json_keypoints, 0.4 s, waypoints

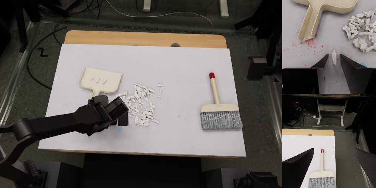R 352 -366 294, 78 2 -63, 3 -100 1, 86. L 248 148 14, 40 6 -91, 9 -100 -2, 24. Camera -1 -1 814, 40 1 -91, 4 -100 0
{"right": {"points": [258.5, -368.1, 369.3, 350.1, -313.2, 293.1, 353.0, -419.2, 294.0]}, "left": {"points": [199.1, 140.8, 124.0, 249.7, 125.9, 14.0, 245.6, 169.7, 15.0]}}

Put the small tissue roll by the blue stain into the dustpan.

{"right": {"points": [258.5, -368.1, 369.4, 350.2, -313.2, 293.3, 353.0, -419.2, 294.1]}, "left": {"points": [199.4, 140.2, 124.1, 249.7, 126.1, 13.9, 245.6, 169.1, 15.0]}}
